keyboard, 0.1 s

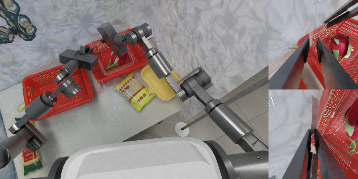R -176 830 612, -52 70 49, 52 72 -47, 7. L -245 839 553, 19 58 79, 97 4 -25, 16. Camera 997, 0 93 36, 100 0 0

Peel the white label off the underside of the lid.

R> d4 f2 w2 x7 L> d5 f9 w6 i2 e1 x16
